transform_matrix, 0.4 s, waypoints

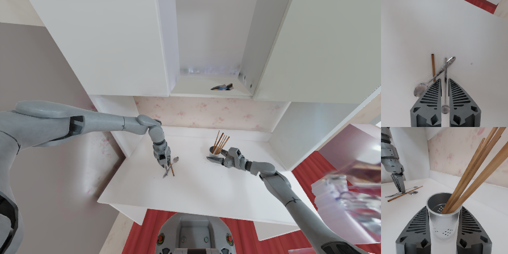R 546 -131 56, 63 68 -37, 73 -68 0, 100. L 475 204 19, 0 -1 -100, -32 95 -1, 23. Base. Camera 54 23 699, 78 1 -62, 0 -100 -1
right matrix: 0.248 0.734 0.633 0.546 0.275 -0.680 0.680 -0.131 0.929 0.005 -0.370 0.056; gripper: 0.100
left matrix: -0.948 -0.319 0.002 0.475 -0.319 0.948 -0.007 0.204 0.000 -0.008 -1.000 0.019; gripper: 0.023
base: 0.000 0.000 0.000

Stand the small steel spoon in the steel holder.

right matrix: 0.255 0.734 0.629 0.546 0.276 -0.679 0.680 -0.130 0.927 0.000 -0.376 0.056; gripper: 0.095
left matrix: -0.946 -0.325 -0.007 0.475 -0.325 0.946 -0.002 0.204 0.007 0.001 -1.000 0.017; gripper: 0.025
base: 0.000 0.000 -0.001
